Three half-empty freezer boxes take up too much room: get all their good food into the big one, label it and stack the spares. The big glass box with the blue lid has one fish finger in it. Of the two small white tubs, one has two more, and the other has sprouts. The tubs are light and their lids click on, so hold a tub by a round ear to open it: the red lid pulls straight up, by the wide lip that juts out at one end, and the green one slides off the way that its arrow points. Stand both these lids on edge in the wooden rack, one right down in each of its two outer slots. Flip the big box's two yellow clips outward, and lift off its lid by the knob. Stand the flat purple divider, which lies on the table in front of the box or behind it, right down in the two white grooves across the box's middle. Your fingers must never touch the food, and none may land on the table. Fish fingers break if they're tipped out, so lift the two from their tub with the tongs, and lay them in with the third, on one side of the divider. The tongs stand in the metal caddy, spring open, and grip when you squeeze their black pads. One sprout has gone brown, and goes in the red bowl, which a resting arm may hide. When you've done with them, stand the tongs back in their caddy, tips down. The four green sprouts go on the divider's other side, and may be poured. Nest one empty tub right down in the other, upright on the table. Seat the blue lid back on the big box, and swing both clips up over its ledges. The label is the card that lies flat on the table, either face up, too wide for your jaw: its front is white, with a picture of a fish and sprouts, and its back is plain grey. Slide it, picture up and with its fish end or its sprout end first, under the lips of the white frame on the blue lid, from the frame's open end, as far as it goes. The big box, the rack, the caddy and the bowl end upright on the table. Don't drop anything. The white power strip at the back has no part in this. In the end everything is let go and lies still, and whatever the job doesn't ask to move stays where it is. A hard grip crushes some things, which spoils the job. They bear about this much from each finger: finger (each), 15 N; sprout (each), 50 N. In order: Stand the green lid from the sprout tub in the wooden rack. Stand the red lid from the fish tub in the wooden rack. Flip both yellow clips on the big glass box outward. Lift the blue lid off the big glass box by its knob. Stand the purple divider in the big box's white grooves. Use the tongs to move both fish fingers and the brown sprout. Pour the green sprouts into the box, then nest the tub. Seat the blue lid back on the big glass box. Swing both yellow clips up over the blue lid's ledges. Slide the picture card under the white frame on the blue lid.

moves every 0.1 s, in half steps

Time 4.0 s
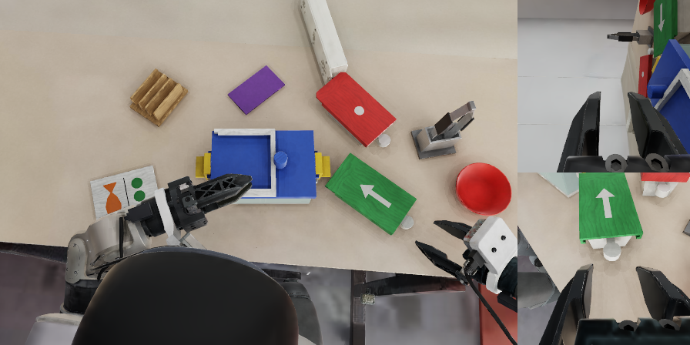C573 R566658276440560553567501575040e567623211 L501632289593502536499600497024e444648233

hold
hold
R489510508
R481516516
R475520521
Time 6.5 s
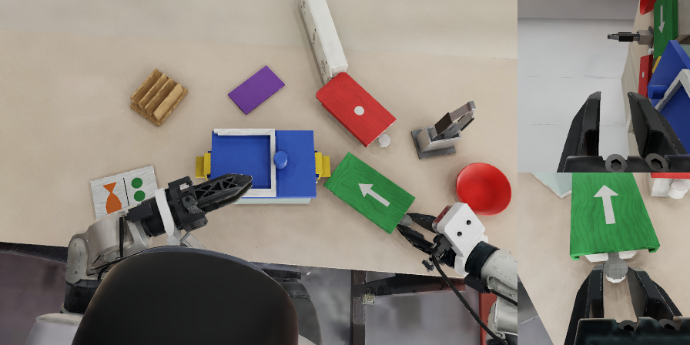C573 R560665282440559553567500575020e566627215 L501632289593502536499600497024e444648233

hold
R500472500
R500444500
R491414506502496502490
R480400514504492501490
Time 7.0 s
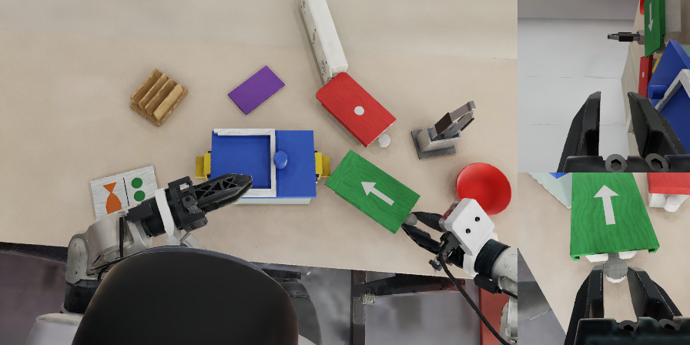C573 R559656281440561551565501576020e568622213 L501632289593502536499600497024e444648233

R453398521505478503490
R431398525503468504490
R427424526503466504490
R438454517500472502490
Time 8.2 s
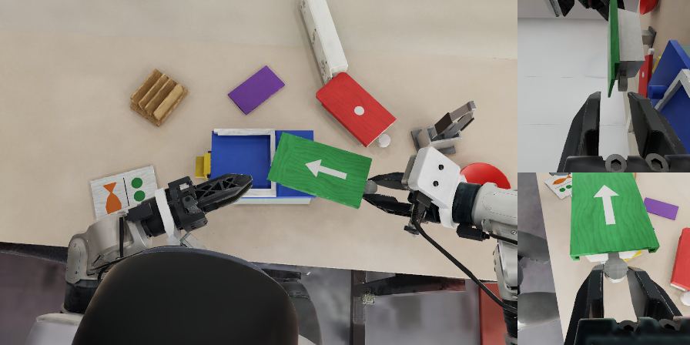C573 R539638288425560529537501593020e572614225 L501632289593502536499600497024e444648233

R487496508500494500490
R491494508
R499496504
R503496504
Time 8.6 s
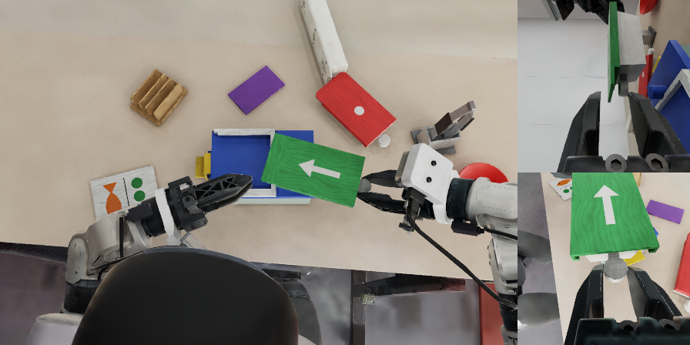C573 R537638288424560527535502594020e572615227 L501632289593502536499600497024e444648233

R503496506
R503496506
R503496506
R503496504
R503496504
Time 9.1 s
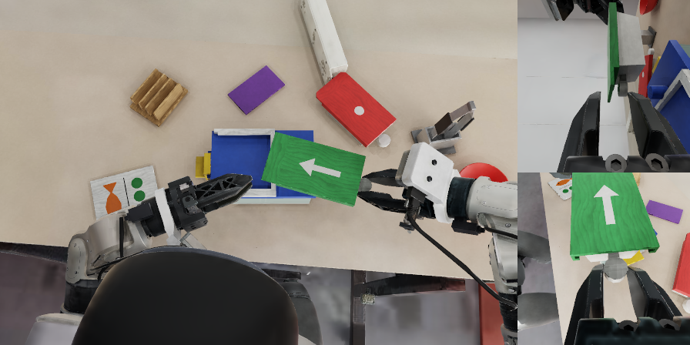C573 R537638289424560527535501594020e572615227 L501632289593502536499600497024e444648233

R500496502
hold
hold
hold
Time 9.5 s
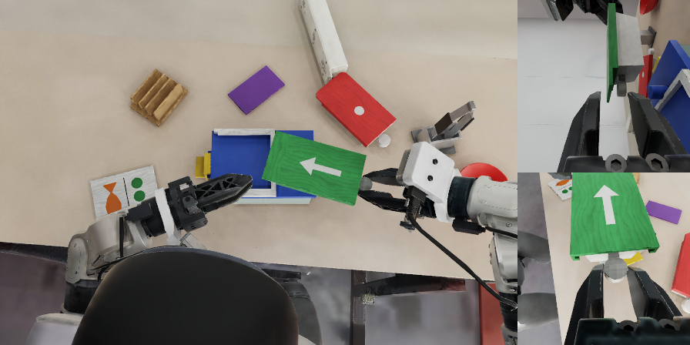C573 R537637289425559528535501594020e572615227 L501632289593502536499600497024e445648233

hold
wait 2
L512498508
L523496514
L528498517
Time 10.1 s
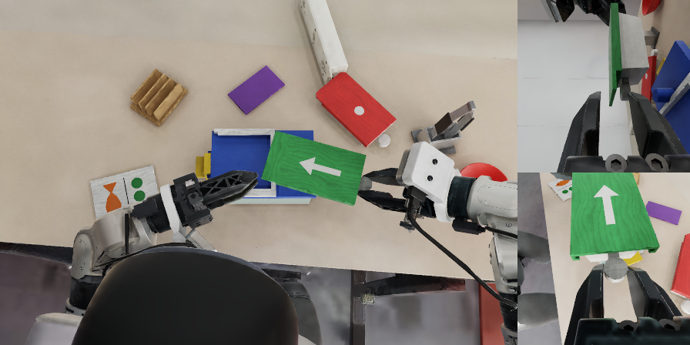C573 R537637289425559528535501594020e572615227 L504631290594501535500600498024e446649235

L523502514
L520502511
L518502509
L514502508
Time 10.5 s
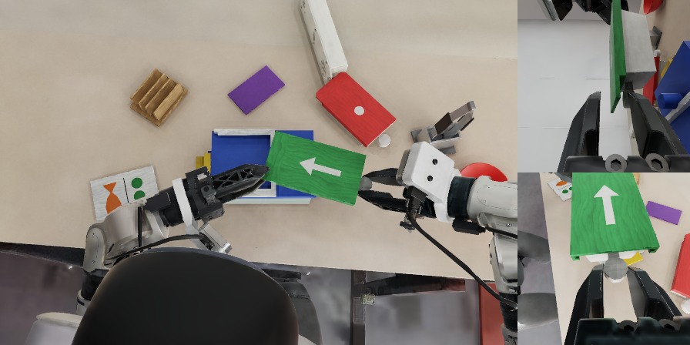C573 R537637289425560528535501594020e572615227 L507630292594501535499600498024e449650237

L511504506
L513504506
L516502507
L511500506
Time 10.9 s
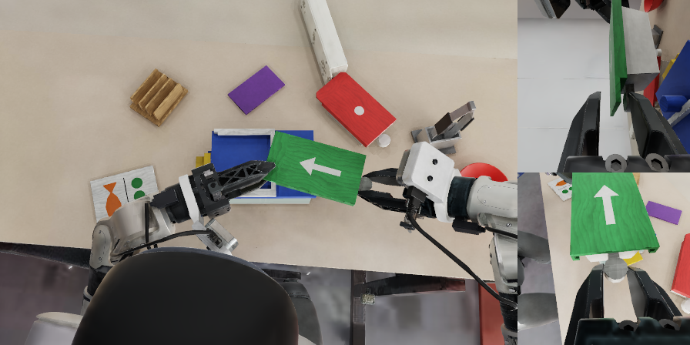C573 R537637289425560528535501594020e572615227 L509631293593502536499600498024e450650238

L507502503
hold
L502502500500500502476
L500500500502500500476
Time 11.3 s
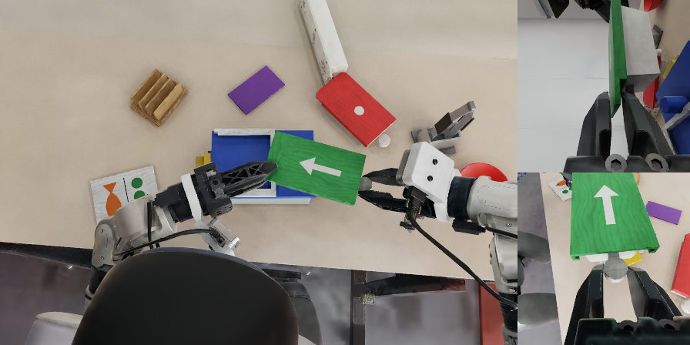C573 R537637289425559528535501594020e572615227 L509631294593502536499600498007e450650238

L500500500500500500489
hold
hold
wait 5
L491500504
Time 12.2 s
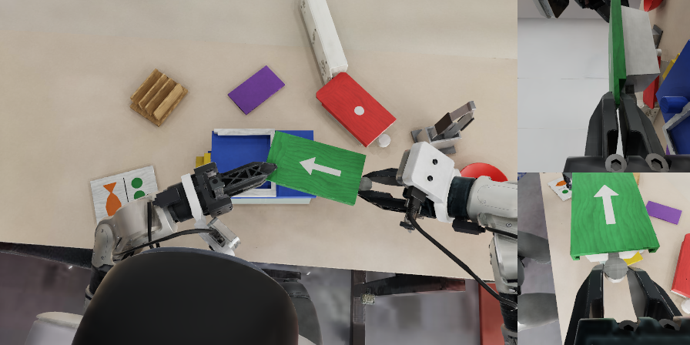C573 R537637289425559528535501594020e572615227 L509631294593502536499600497004e450650239

L479500506
L459498512
R503502504 L442500519
R505502503 L429500523
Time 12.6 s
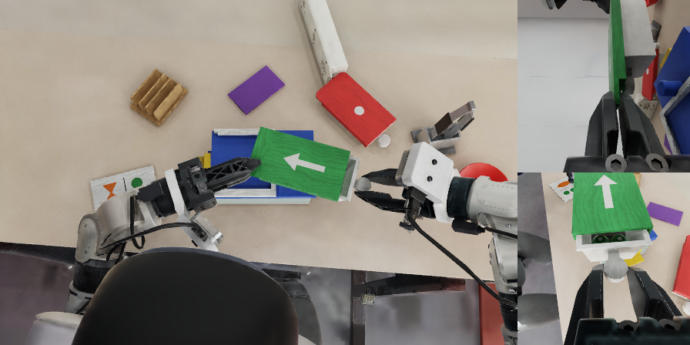C573 R537637289424559527534501594020e572615227 L503631296593502536499600497004e445648240

R502502502 L427500524
L448498516
L454498515
L455498512
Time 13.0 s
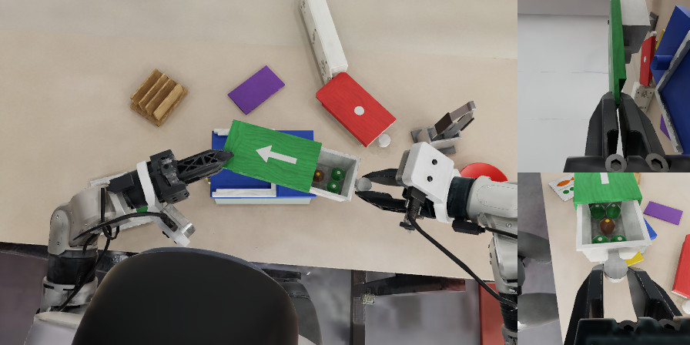C573 R537637289424559527535501594020e572615227 L494631298593502536499600496004e438646241

L452496515
L465496510
L471496509
L471496509
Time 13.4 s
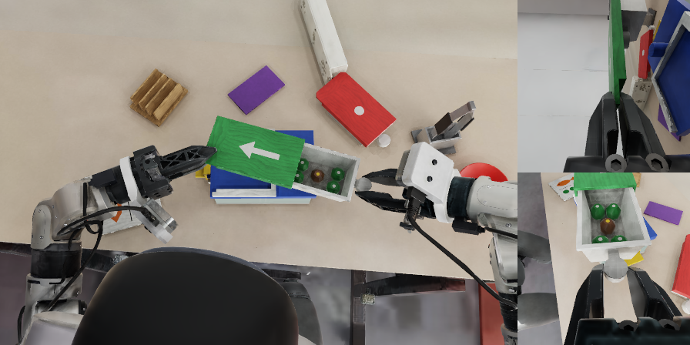C573 R537637289424559527535501594020e572615227 L489632300593502536499600496004e435644243

L471496509
L475494507
L477494506
L477494506
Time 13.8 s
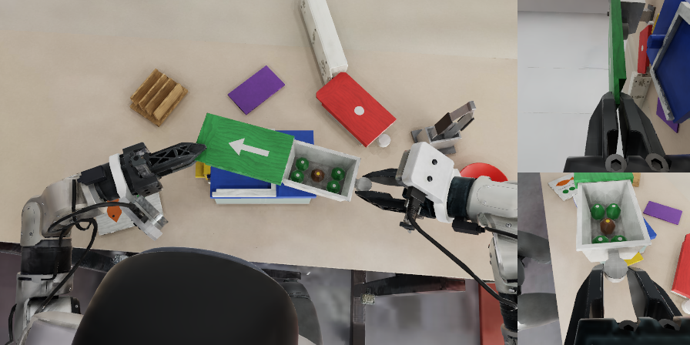C573 R537637289425560528535501594020e572615227 L485632301593502536499600496004e433643243

L477494506
L481494506
L485492507
L491490506
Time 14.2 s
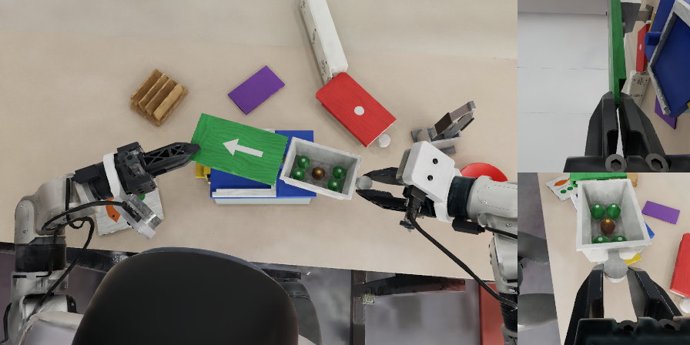C573 R537637289425560528536500593020e572615227 L484632301594503535499600496004e432642244

L491490504
L491490506
L492490503
L494494503
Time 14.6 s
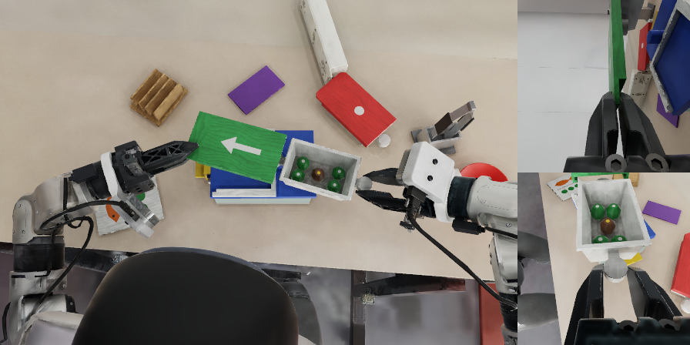C573 R537637289425560528535501594020e572615227 L483631301593502536499600496004e432642244

L496496503
hold
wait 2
R494504491506492501490 L495502505494496499497
R488510480511484502490 L490504510487492496497
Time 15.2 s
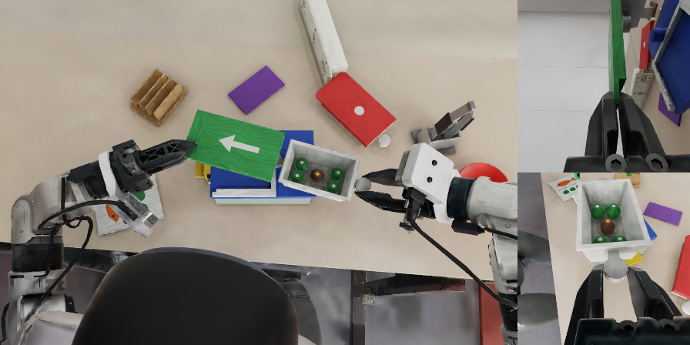C573 R536638288424559527533500594020e572615227 L482631302593501537500600496004e431642243

R480516467519476503490 L483508515476486492497
R474518460523470502490 L479508518470482489497
R471520454527466501490 L476508523465480488497
R471520454529466501490 L474508525463478486497
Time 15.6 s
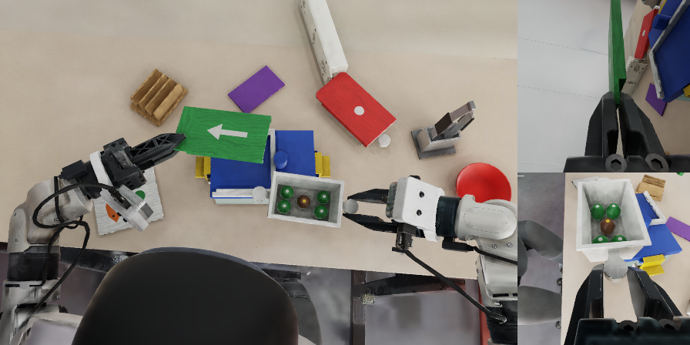C573 R532641281418554520517489598020e570620223 L478633306588503547508597478004e430641240

R469530451525466502490 L474510525461478487497
R466536447523464502490 L474510523461478487497
R477554464502482500490e494512491 L474510523461478487497
R490568479481500495490e498502498 L474512523463478486497
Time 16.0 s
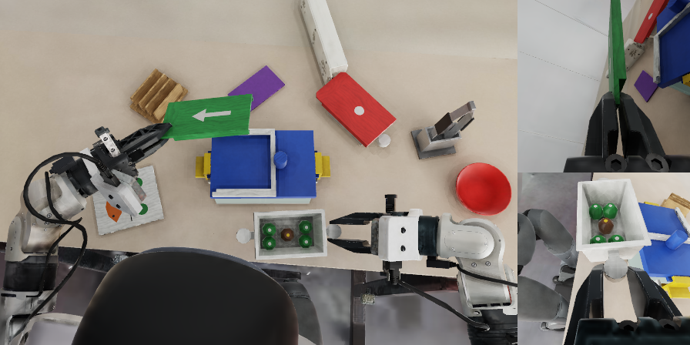C573 R527646275415551513501477597020e568624220 L473634310582507557519590461004e429641238

R502568498466516494490 L474512523461478489497
R503558506465522496490 L474512523461478489497
R505550507471520497490 L472512523461476489497
R505546503475516498490 L472512523461476487497
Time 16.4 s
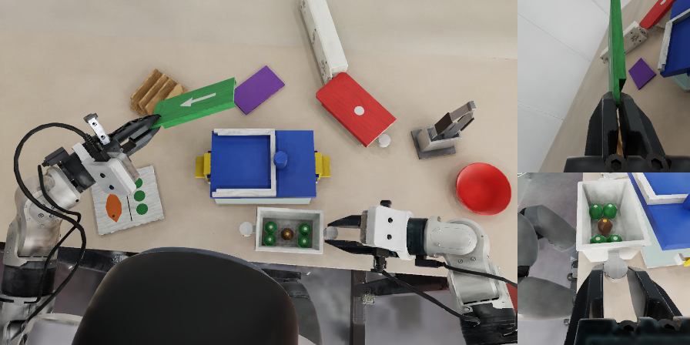C573 R528656276418556512511496599020e568625222 L468637315574516566534576444004e428640237

R502542502484510499490 L469514522461476489497
R502540500489506498490 L469514522461478489497
R500538498494502499490 L470512524463478488497
R499536496 L472512523463476486497
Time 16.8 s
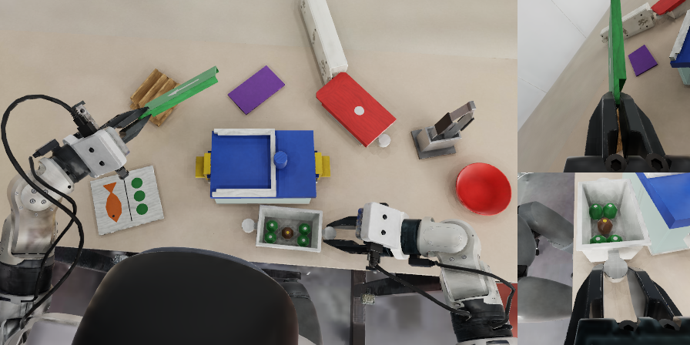C573 R528662277419557512515501599020e567627223 L462639319566525571548558434004e427639239

R499526494 L471512522461476489497
R499514494 L469512522461476489497
R497506494 L467512522461476489497
R497504494 L467516520461476487497
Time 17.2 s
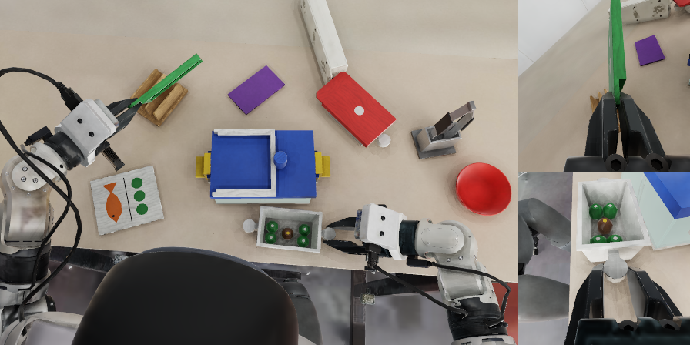C573 R528664277419557512515501599020e566628223 L458641323559536572561539431004e427638245

R497504494 L467516520461476489497
R497504494 L465516521459476489497
R497504496 L463518521459476489497
R497502496 L469518518461478489497
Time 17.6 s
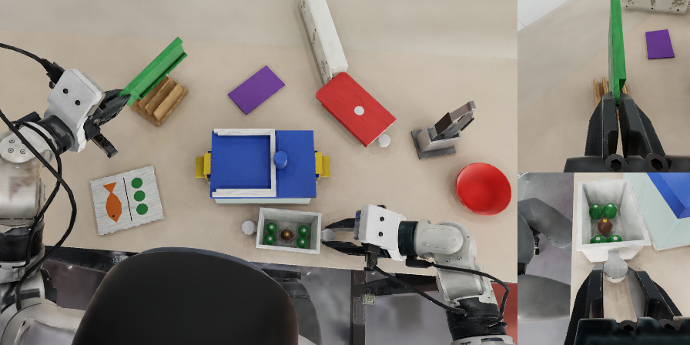C573 R528665276419557511515502599020e566628223 L453643327553548570572519433004e426635252

L476516513472484491497
L479514510477486494497
L481512510481488495497
L481508510481488495497
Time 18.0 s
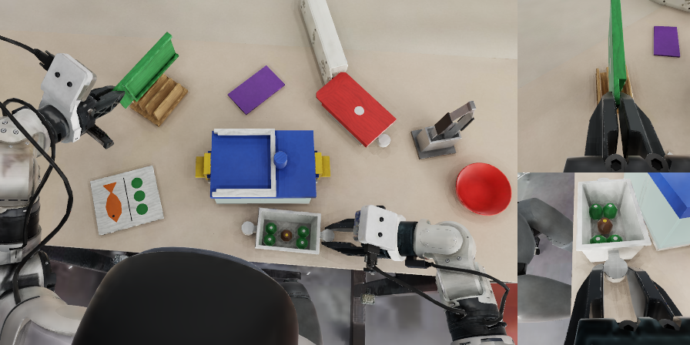C573 R528665276419557511515502599020e566628223 L450645328550555567578506438004e426632257

L483506507483488497497
L483506509483488497497
L483506509483490497497
L485504509487492498497
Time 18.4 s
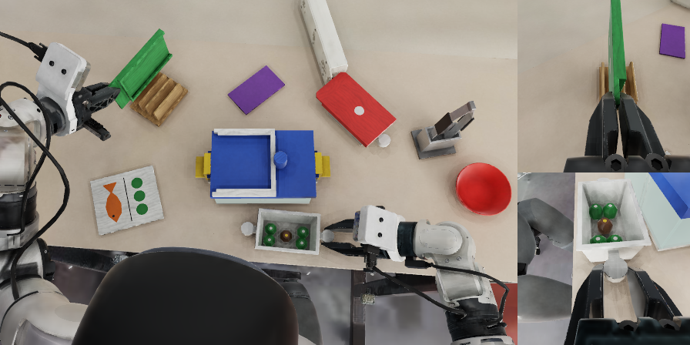C573 R528665276419557511515502599020e566628223 L448646330547560565582498442004e426630260

L489504504492494499497
L494500501
L494498501
L494496503
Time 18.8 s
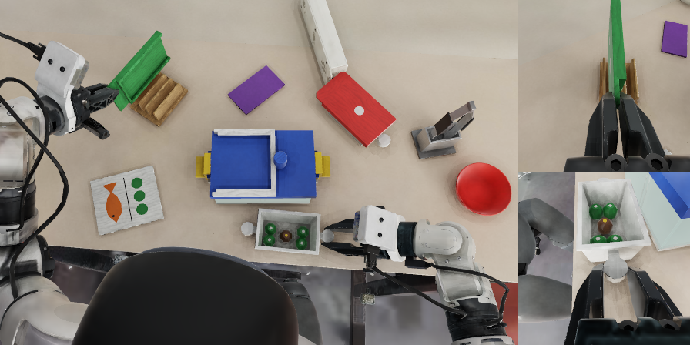C573 R528665276419557511515502599020e566628223 L447647330547561564582496444004e426629261

L496494503
L496496503
L496496503
L496498503
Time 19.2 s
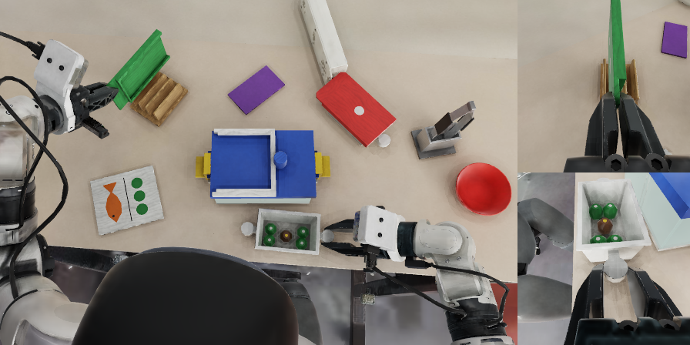C573 R528665276419557511515502599020e566628223 L447646330547561564582496443004e426629261

hold
hold
hold
hold
L500510500504502497497
